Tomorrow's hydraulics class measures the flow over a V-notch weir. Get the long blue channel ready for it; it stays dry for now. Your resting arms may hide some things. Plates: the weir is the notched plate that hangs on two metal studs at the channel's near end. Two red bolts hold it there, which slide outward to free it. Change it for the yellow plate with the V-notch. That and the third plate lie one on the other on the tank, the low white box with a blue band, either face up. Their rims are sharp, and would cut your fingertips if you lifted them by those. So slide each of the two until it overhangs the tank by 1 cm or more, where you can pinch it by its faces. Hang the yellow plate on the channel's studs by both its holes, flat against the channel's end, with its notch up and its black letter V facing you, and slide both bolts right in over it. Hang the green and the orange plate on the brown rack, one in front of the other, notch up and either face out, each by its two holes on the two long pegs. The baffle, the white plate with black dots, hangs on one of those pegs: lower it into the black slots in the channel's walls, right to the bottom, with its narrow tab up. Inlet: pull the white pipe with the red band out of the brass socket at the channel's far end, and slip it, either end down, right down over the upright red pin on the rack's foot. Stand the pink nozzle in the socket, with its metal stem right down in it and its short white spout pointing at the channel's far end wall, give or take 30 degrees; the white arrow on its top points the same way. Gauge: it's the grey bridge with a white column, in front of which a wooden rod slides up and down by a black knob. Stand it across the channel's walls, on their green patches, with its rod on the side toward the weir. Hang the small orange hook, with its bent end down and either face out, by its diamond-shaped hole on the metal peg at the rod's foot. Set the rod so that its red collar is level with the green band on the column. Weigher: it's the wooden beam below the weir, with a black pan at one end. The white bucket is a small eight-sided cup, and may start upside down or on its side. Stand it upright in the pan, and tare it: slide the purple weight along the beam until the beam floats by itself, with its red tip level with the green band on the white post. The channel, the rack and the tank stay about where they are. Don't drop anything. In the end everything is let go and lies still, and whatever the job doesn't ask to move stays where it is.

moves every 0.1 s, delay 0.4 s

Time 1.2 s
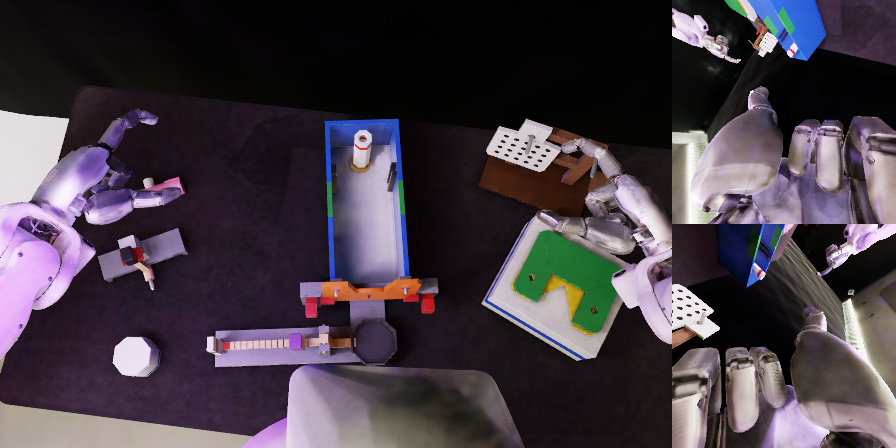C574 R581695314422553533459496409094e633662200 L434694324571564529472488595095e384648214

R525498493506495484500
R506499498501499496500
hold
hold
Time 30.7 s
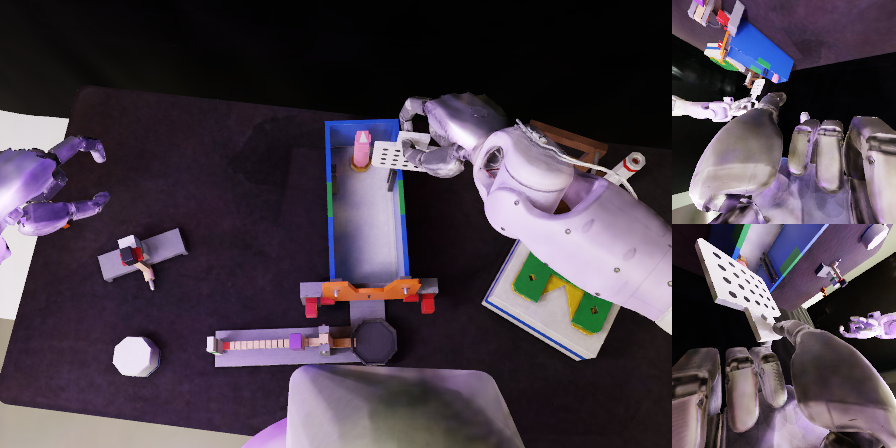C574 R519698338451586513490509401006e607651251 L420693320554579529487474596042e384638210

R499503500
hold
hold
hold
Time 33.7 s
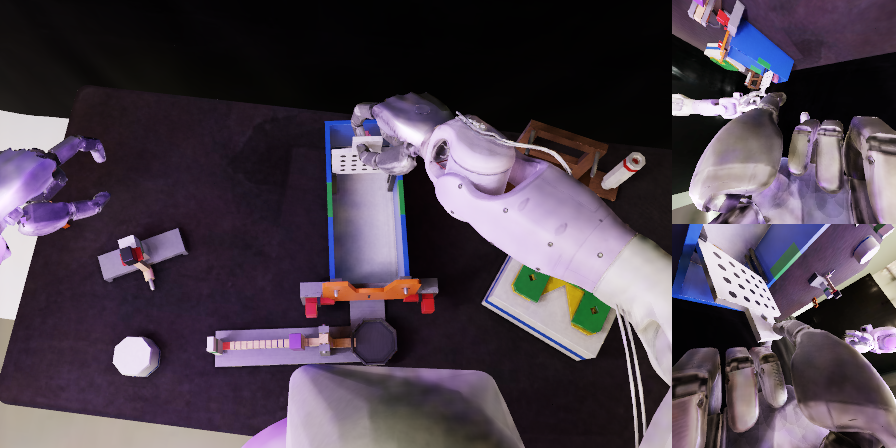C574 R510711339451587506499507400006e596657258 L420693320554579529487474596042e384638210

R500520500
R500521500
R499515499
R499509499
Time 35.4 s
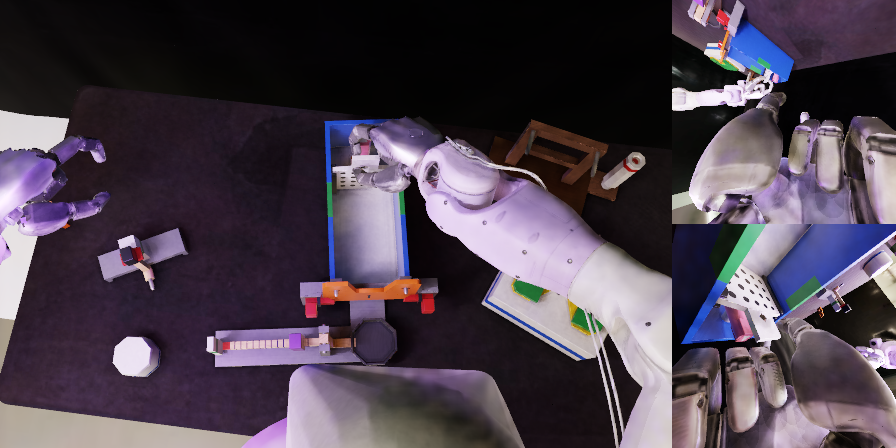C574 R509727339451587506499506400022e593664259 L420693320554579529487474596042e384638210

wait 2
R505492501
R509485501
R511482501
R510482500
R506489500
R501497500
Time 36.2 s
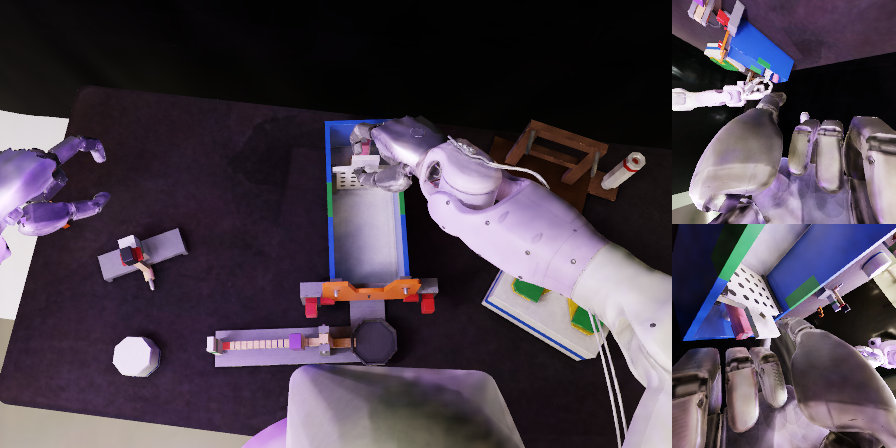C574 R511724339451587506499507400022e595663258 L420693320554579529487474596042e384638210

hold
hold
hold
hold
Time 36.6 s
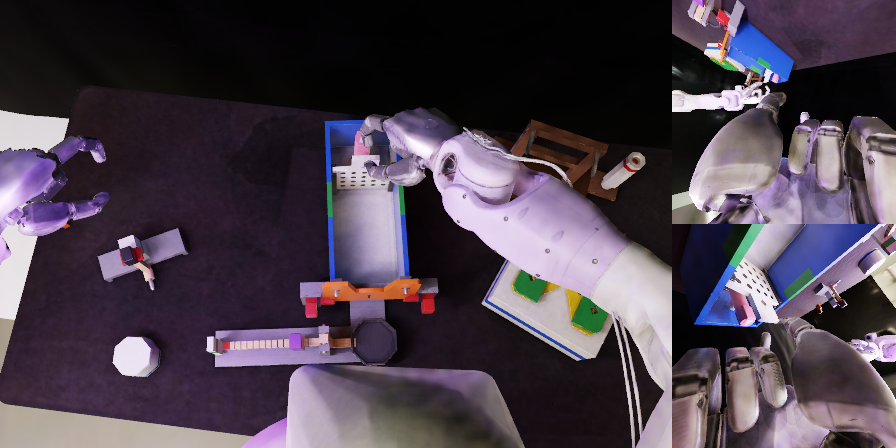C574 R514720339451587506499507400022e598661257 L420693320554579529487474596042e384638210

R527504493506498503537
R553508487513497505537
R566511485516498504519
R564510483516498503500
R563510481517499500500
R562510479518500499500
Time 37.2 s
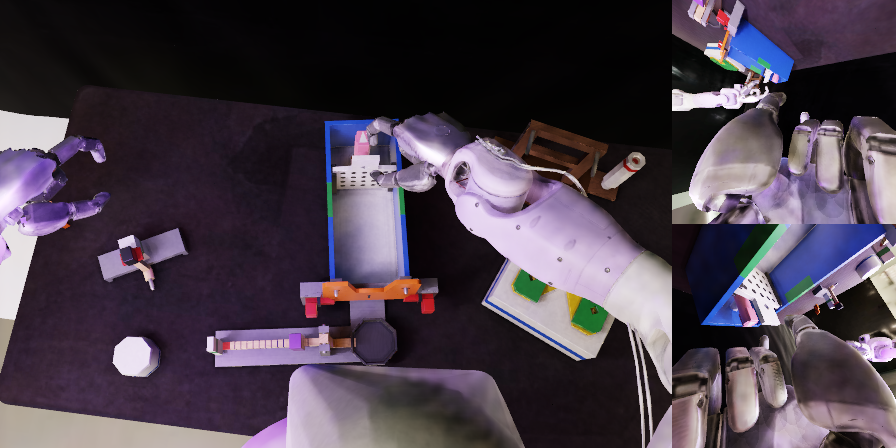C574 R524721336448584513502516401056e605662251 L420693320554579529487474596042e384638210

R562510477517500498500
R561510476517501497500
R561505476518502493500
R560502474518503488500
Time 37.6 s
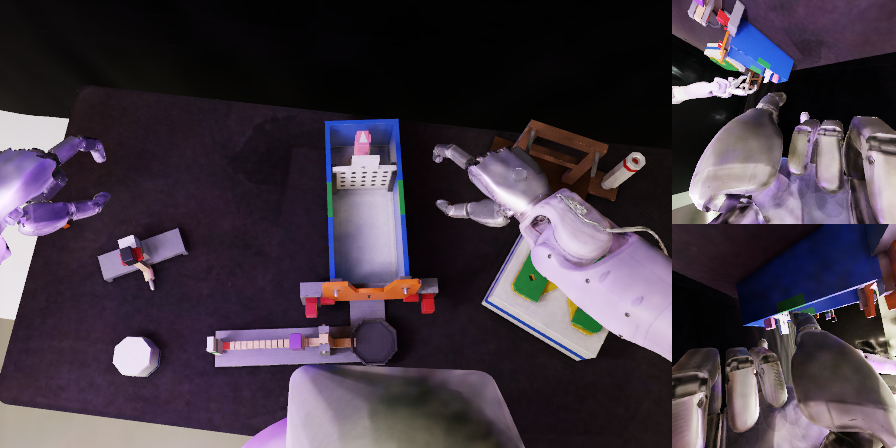C574 R550725327447578533504542409058e621664234 L420693320554579529487474596042e384638210

R560496474518505484500
R560493473517506482500
R546499479513505486500
R532507485510504490500
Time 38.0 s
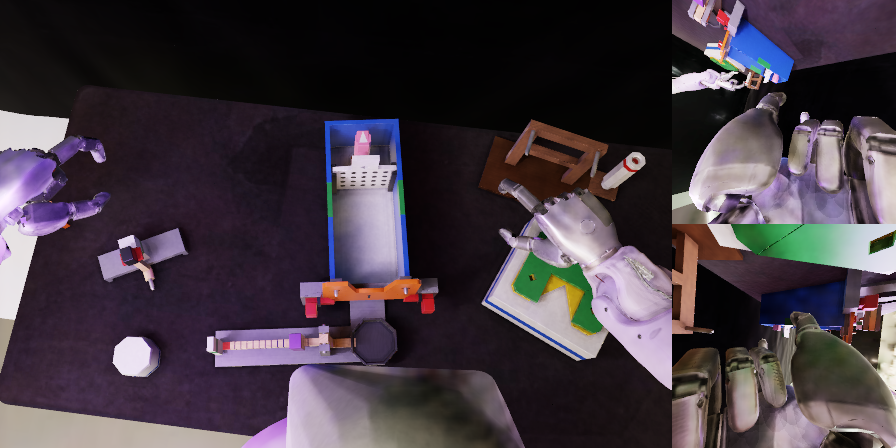C574 R576728315457572554509563423058e629664217 L420693320554579529487474596042e384638210

R515512493505502495500
R504513498
R499507500
R500502500
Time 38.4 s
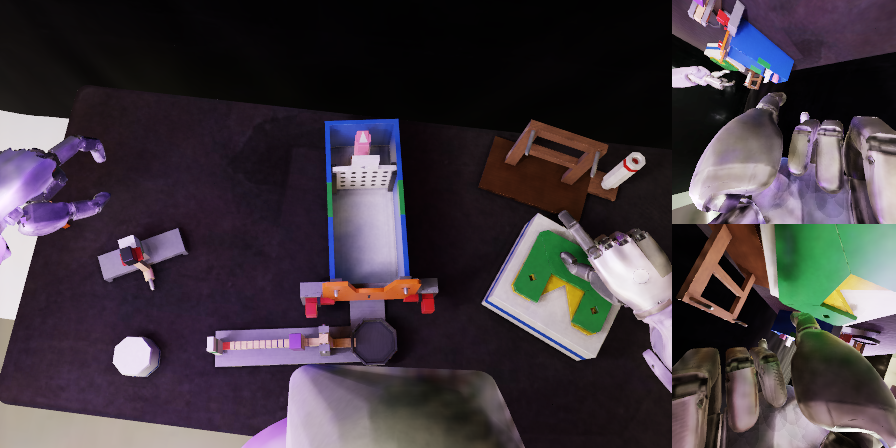C574 R595728306477567570520574436058e633663203 L420693320554579529487474596042e384638210

hold
hold
hold
R499501499
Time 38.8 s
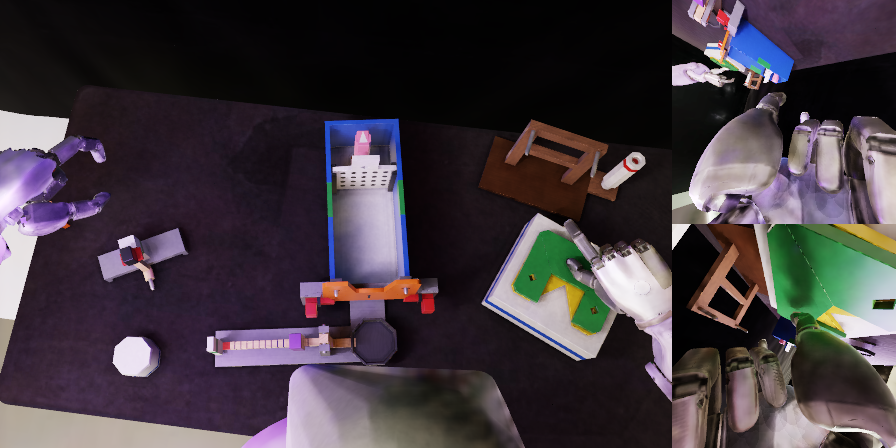C574 R596731305479567571520574436058e633663203 L420693320554579529487474596042e384638210

R499502499
R500503500
R500503500
R500502500
R500502500
R500503500
R500500500
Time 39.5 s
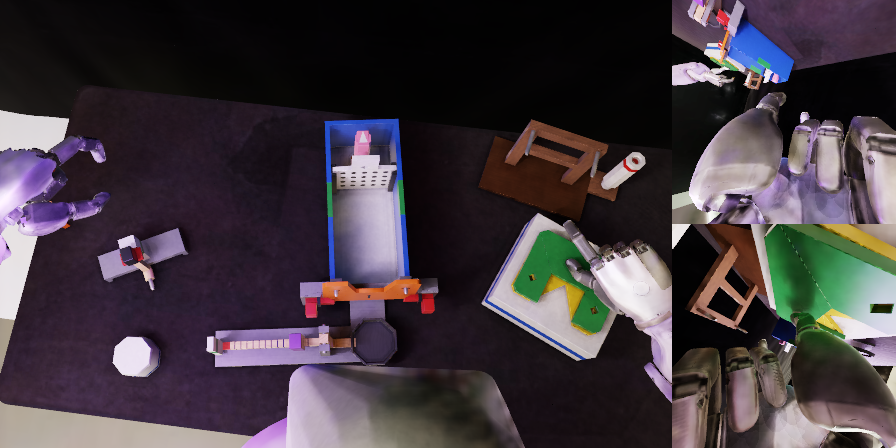C574 R596732305478567571520574436058e633664204 L420693320554579529487474596042e384638210

hold
R500500500
hold
hold
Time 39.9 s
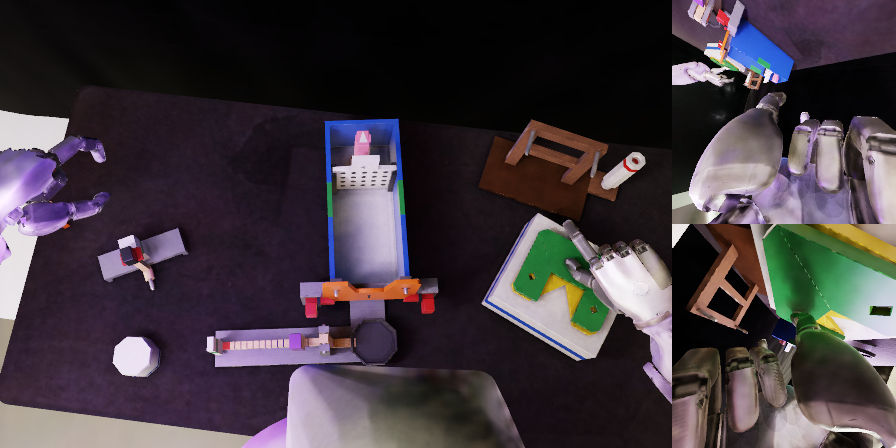C574 R596732305478567571520575436058e633664204 L420693320554579529487474596042e384638210

R500501501
R500502501
R505502496
R509502492
R511502490
R511502490
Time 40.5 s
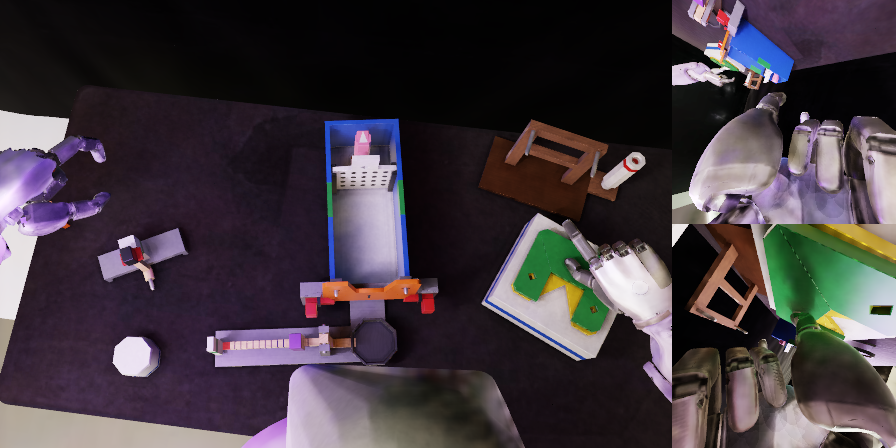C574 R596732306478567571520574436058e633664203 L420693320554579529487474596042e384638210

R511502490
R511502490
R511502490
R511502490
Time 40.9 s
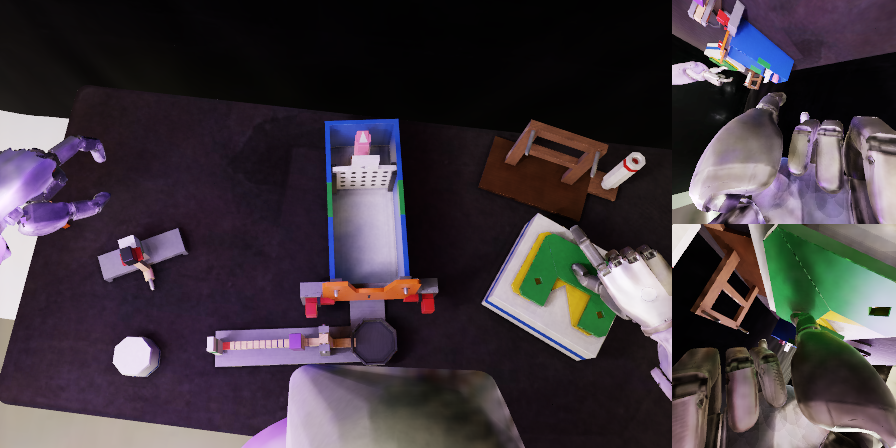C574 R599732302478566571520575437058e633663201 L420693320554579529487474596042e384638210

R510502491
R510502491
R507502494
R503502497
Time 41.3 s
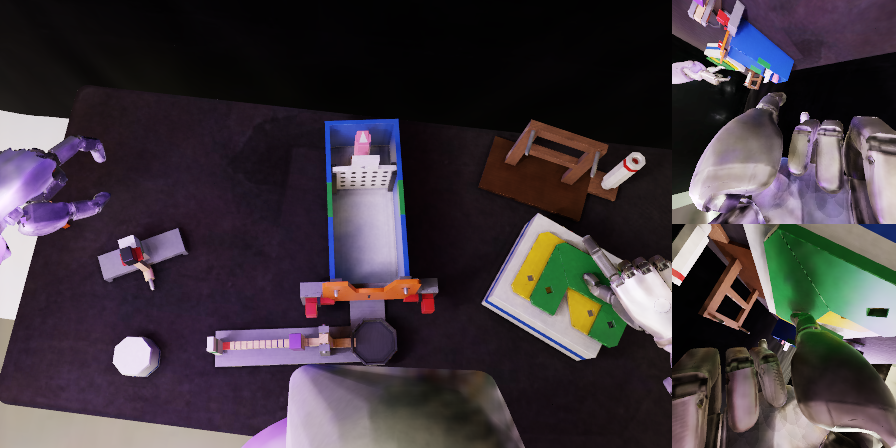C574 R603732298478566571520575437058e633663197 L420693320554579529487474596042e384638210

R501502499
R500502499
R500502499
R501502499
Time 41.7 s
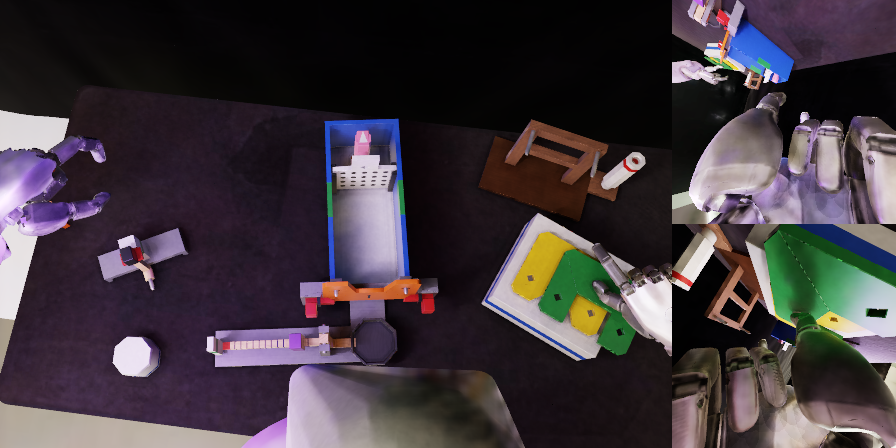C574 R606732296478566571520575437058e633663195 L420693320554579529487474596042e384638210

R500502499
hold
R500495499500500500463
R500489499500500500463
R503483497497504508485
R504482494493507516500
R505491490491509523500
R506500488489511527500
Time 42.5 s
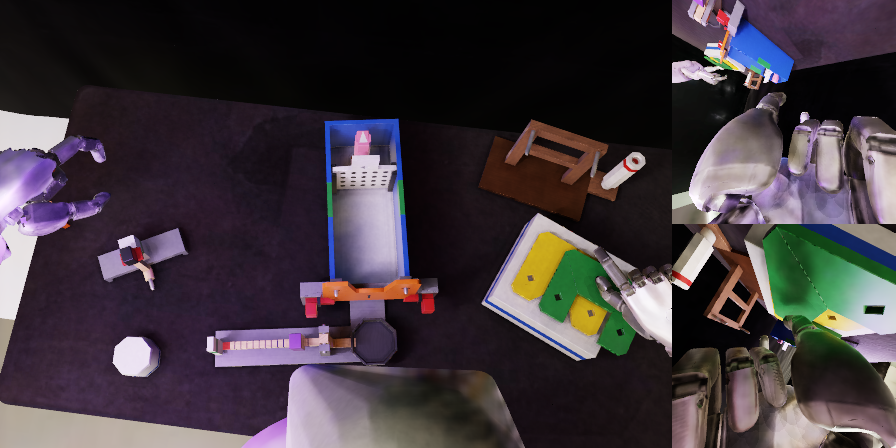C574 R606730296478567571520575436019e633662193 L420693320554579529487474596042e384638210

R506505487487512529500
R506505487487512529500
R506504487488511529500
R506504487488511529500
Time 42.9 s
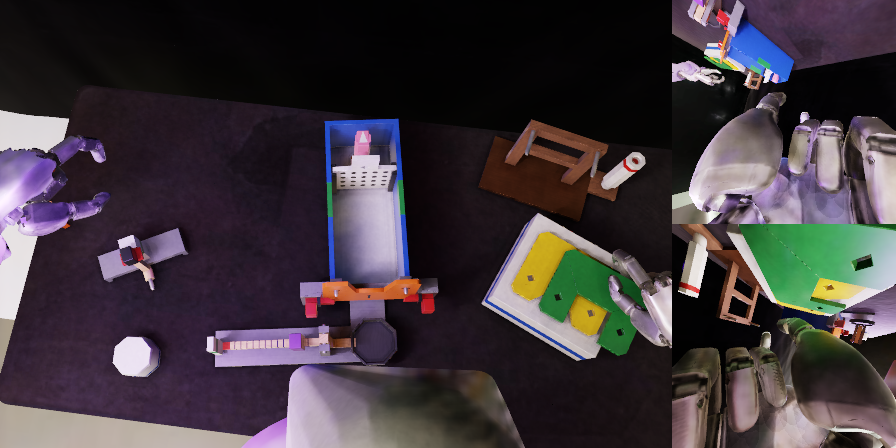C574 R608726292465566567486567427020e633661188 L420693320554579529487474596042e384638210

R505504487487512529500
R506504488487512529500
R506504488488512529500
R506504488488512529500
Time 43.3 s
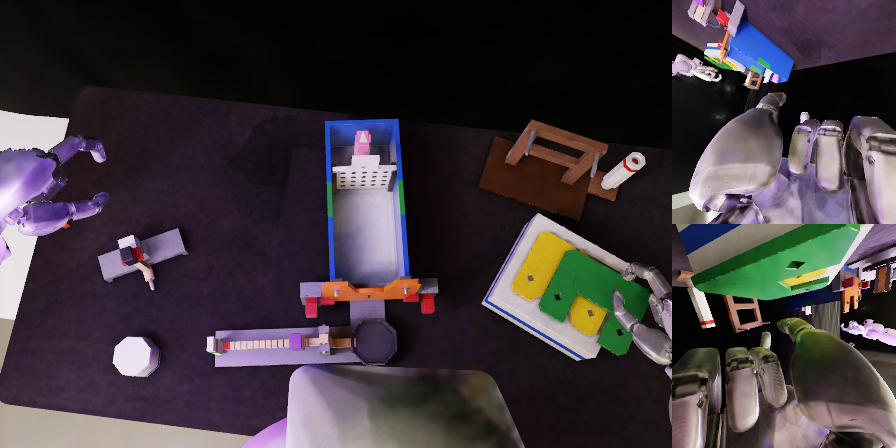C574 R610728287448557564448539424020e633661184 L420693320554579529487474596042e384638210

R504502489488515527500
R502501491488518524500
R503502489487518524500
R505502487487517525500
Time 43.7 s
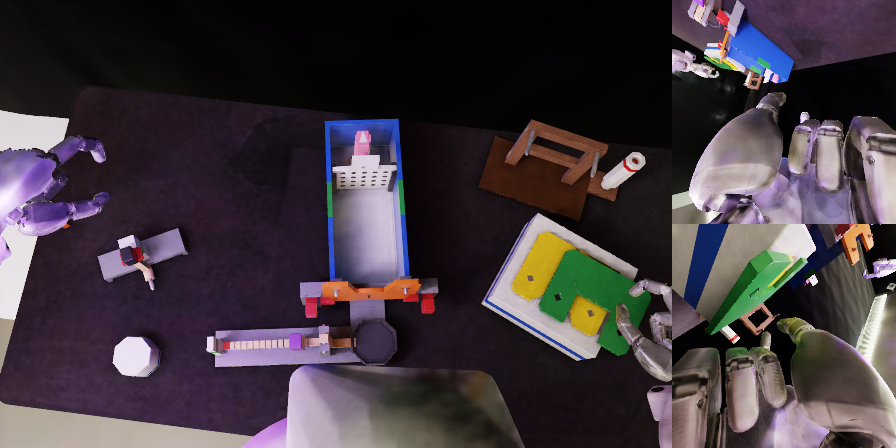C574 R613730281438542566426497432020e632661179 L420693320554579529487474596042e384638210

R513505478489507528500
R519508471493499532500
R520509469494500533500
R517510471494502533500
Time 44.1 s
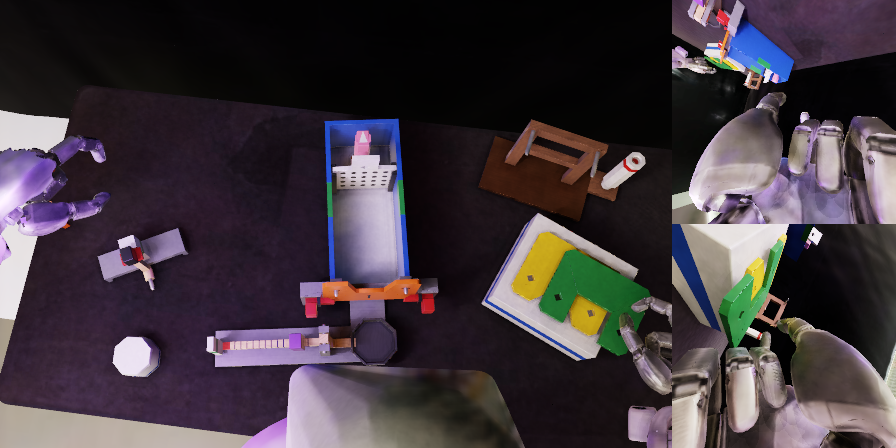C574 R614731277442532575420457457020e629660171 L420693320554579529487474596042e384638210

R508511478495510530500
R500510484494517527500
R491509491493522523500
R486508496492526520500
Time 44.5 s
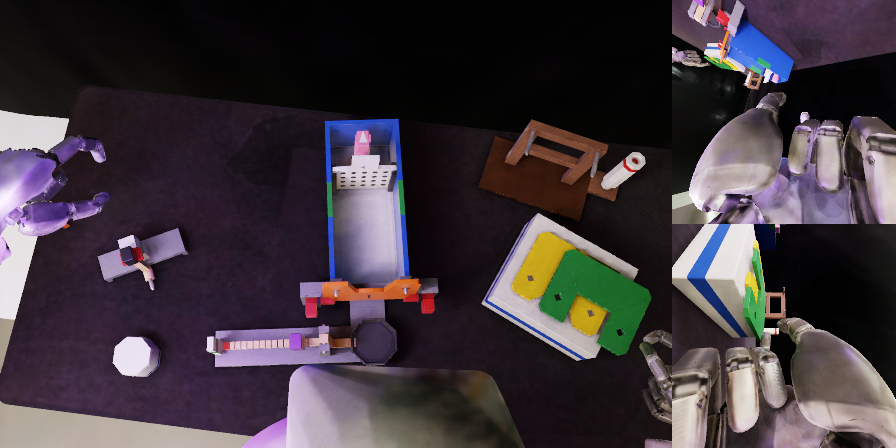C574 R621735264433506574452421463020e627660164 L420693320554579529487474596042e384638210

R485508498491527518500e499503498
R485508498491527518500e501506502
R484508498491526518500
R484507499492527518500
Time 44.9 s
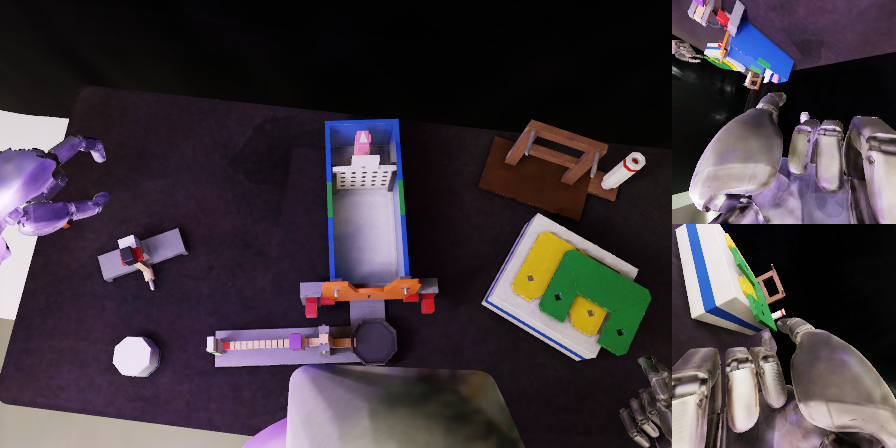C574 R618739260461493592475405482020e625661161 L420693320554579529487474596042e384638210

R490504499496515510500
R497500501500503502500
hold
hold
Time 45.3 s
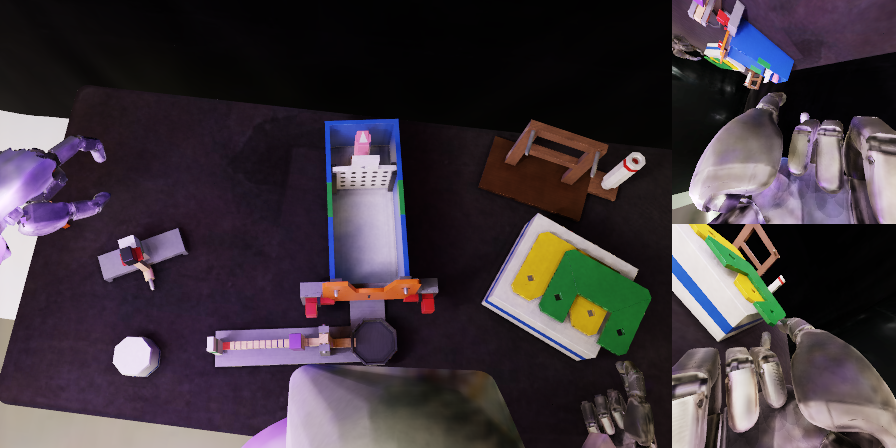C574 R612742259503500600499400500020e624665160 L420693320554579529487474596042e384638210

hold
hold
R501500506
R501500513
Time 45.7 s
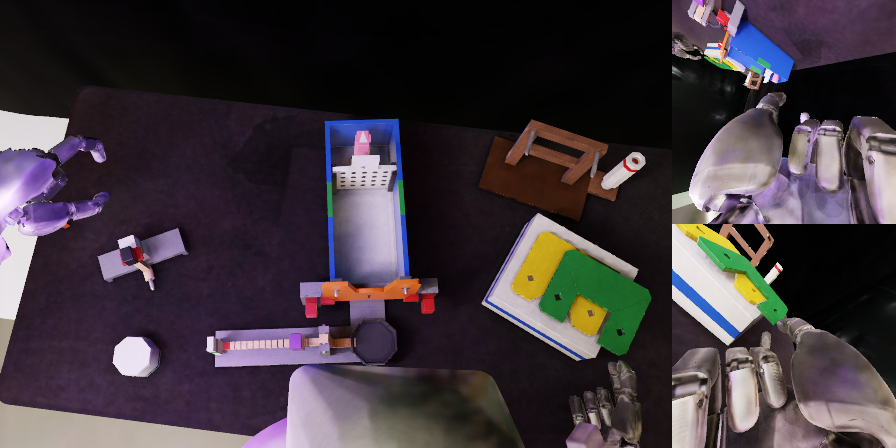C574 R611742259506500600501400500020e623668160 L420693320554579529487474596042e384638210

R501500514
R500500512
R500500511
R500500511e498509501
R500500506e497507498
hold
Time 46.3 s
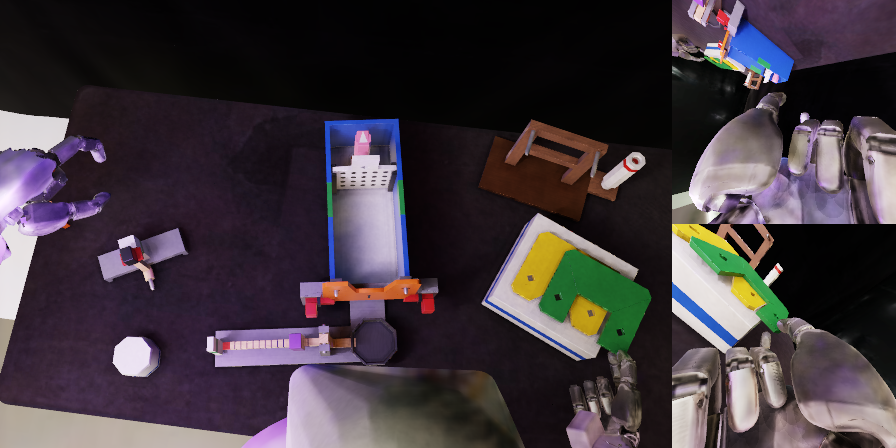C574 R611742264506500600501400500020e624670163 L420693320554579529487474596042e384638210

hold
hold
R500500500499500500479
R500500501500500500479
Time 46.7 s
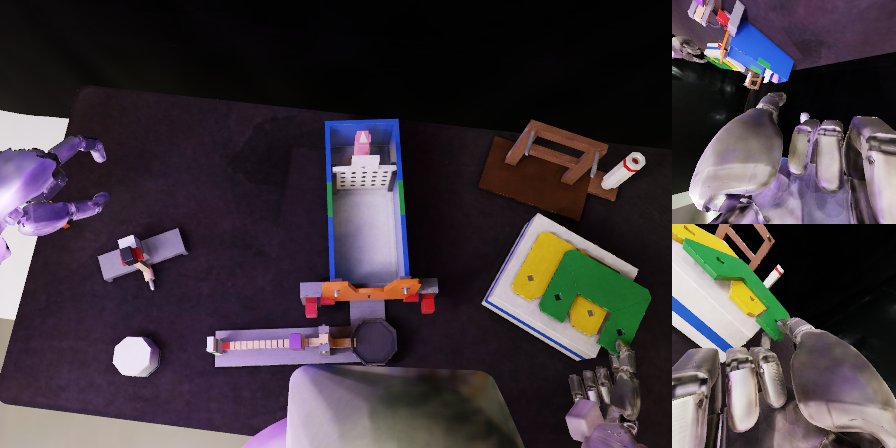C574 R612742267506500600501400500020e624672164 L420693320554579529487474596042e384638210

hold
hold
hold
hold
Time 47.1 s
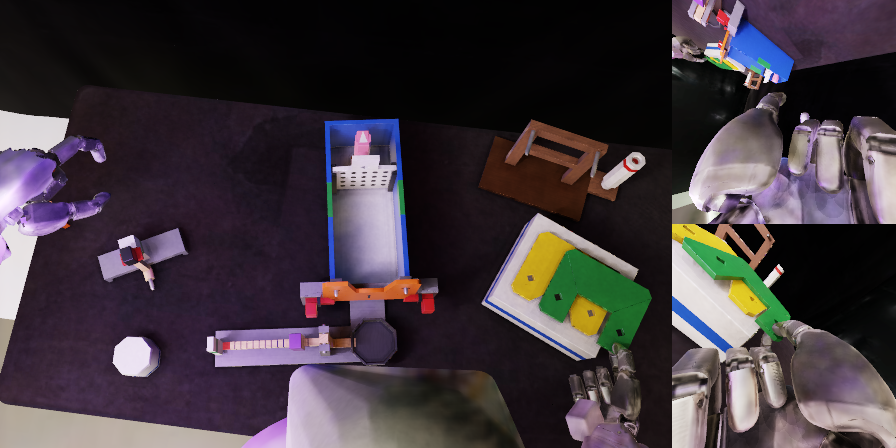C574 R612742267506500600501400500005e624672164 L420693320554579529487474596042e384638210

R504489497
R508479495
R502471511503495495497
R493466527506489490497
R484466542509485486497
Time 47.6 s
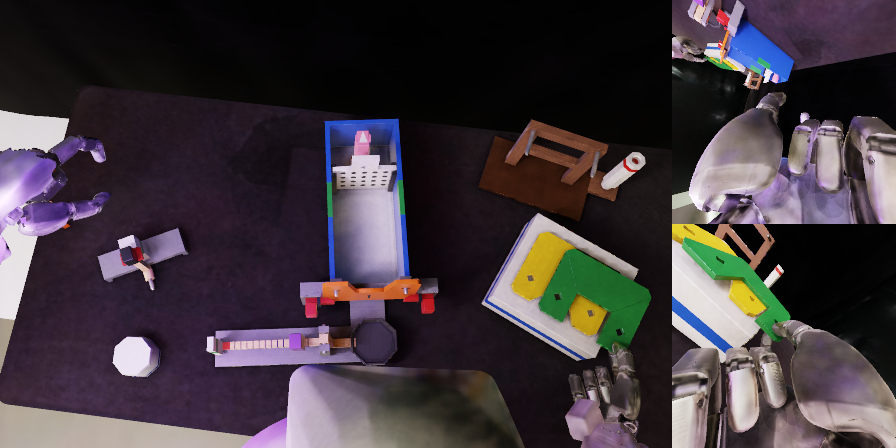C574 R612740267506500600501400500005e625671164 L420693320554579529487474596042e384638210

R479468551511483483497
R477468554512481481497
R476468552512480479497
R480475540510481475497
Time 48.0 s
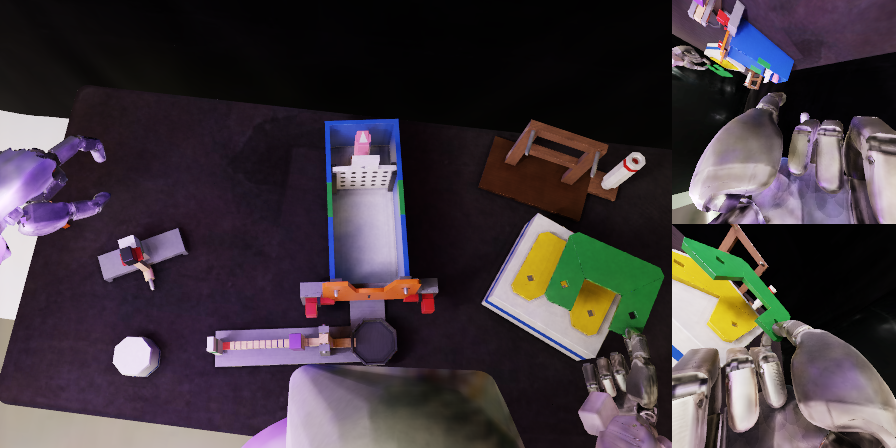C574 R611727277492492599488401492005e626667167 L420693320554579529487474596042e384638210

R484482529508482472497
R489489520506483470497
R491491515505484470497
R492492513505485470497
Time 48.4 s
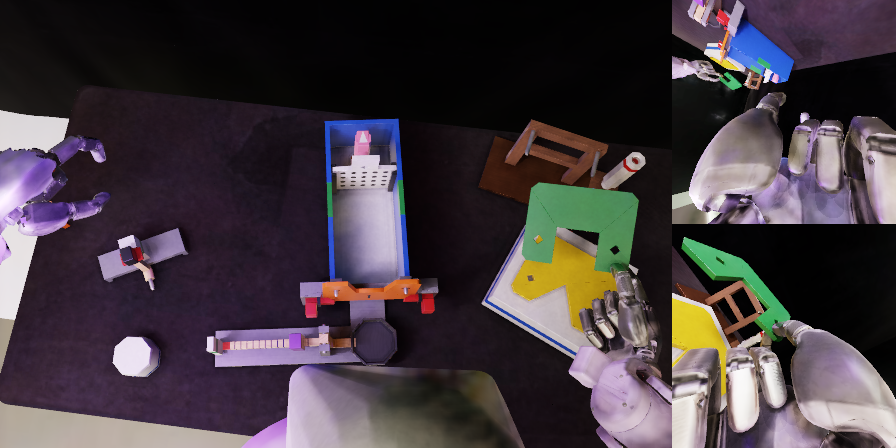C574 R602715298460486591462413470005e632664185 L420693320554579529487474596042e384638210

R492492513505485469497
R493492513506485469497
R493491513506485470497
R492491513505485470497
